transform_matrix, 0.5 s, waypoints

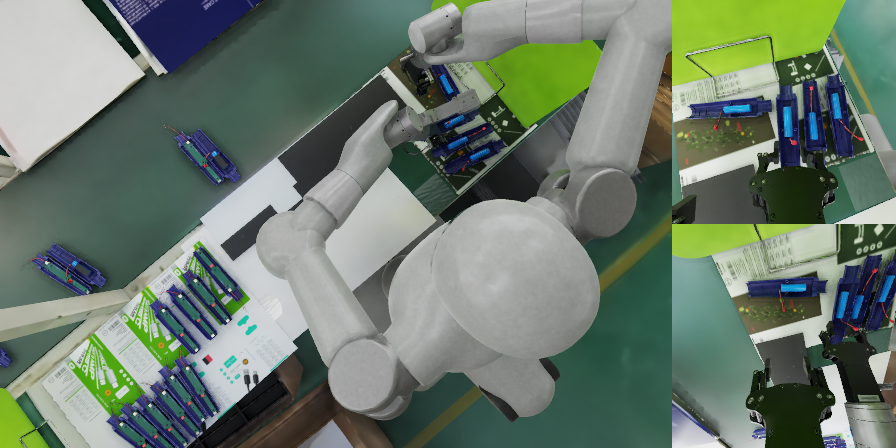R 391 -267 135, 0 0 -100, -97 22 0, 54. L 270 -266 50, -15 -53 -83, -97 25 1, 33. Camera 187 141 1274, 5 -4 -100, -64 -77 0
right matrix: -0.223 -0.975 0.004 0.391 -0.975 0.223 0.002 -0.267 -0.003 -0.003 -1.000 0.135; gripper: 0.054
left matrix: -0.202 -0.968 -0.149 0.270 -0.807 0.251 -0.535 -0.266 0.555 0.012 -0.832 0.050; gripper: 0.033

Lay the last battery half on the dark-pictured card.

right gripper: 0.053
left matrix: -0.203 -0.968 -0.150 0.269 -0.807 0.252 -0.534 -0.266 0.554 0.013 -0.832 0.034; gripper: 0.000
